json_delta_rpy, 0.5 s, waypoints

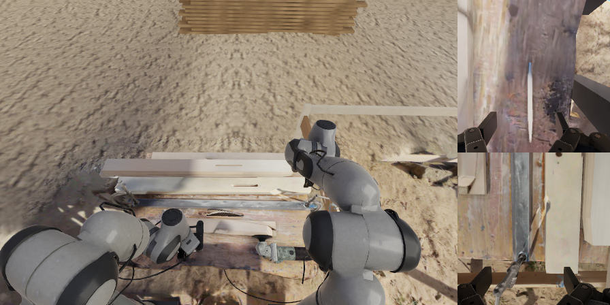R 558 -374 213, -1 0 -100, 100 2 -1, 88. L 279 167 44, 0 0 -100, -100 -6 0, 75. Camera -53 -33 1150, 63 1 -78, 3 -100 1

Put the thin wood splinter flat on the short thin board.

{"right": {"position": {"x": 0.0, "y": 0.0, "z": -0.1}}, "left": {"position": {"x": -2.3, "y": -6.0, "z": -11.2}, "rotation": {"roll": 0.0, "pitch": 0.0, "yaw": 0.1}, "grip": 0.25}}
